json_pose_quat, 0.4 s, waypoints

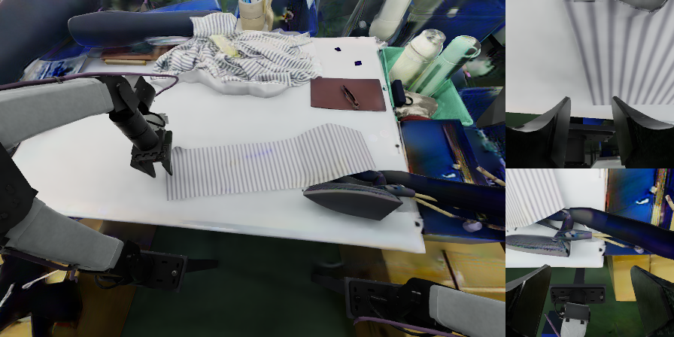R 276 -348 298, 45 0 -89, -1 -100 0, 87. L 250 310 41, -8 -1 -100, 22 -97 -1, 45. Camera 52 -1 548, 41 10 -91, 12 -99 -5
{"right": {"position": [0.276, -0.348, 0.298], "rotation": [0.000, -0.972, 0.004, -0.233], "gripper": 0.087}, "left": {"position": [0.250, 0.310, 0.041], "rotation": [0.002, -0.993, -0.113, 0.041], "gripper": 0.045}}

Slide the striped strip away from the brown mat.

{"left": {"position": [0.257, 0.309, 0.016], "rotation": [-0.003, -0.994, -0.113, 0.006], "gripper": 0.044}}
